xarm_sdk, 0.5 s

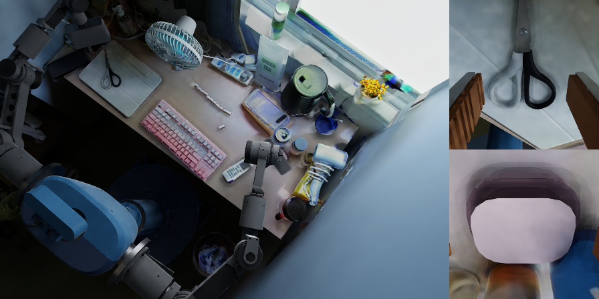R 573 -330 66, 17 -5 -98, 31 95 0, 68. L 460 475 105, -17 -23 -96, 81 -59 0, 39. Camera 304 -301 1421, 12 11 -99, 63 -78 -1
right.set_servo_cartesian([573.1, -330.4, 65.9, 179.8, 10.1, 162.2])
right.set_gripper_position(850)
left.set_servo_cartesian([460.4, 475.1, 104.7, 179.9, 16.8, 53.9])
left.set_gripper_position(493)

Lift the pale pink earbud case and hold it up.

right.set_servo_cartesian([571.0, -329.7, 33.9, 179.8, 10.1, 162.6])
left.set_servo_cartesian([460.7, 475.0, 104.6, 179.9, 16.8, 53.8])
left.set_gripper_position(499)
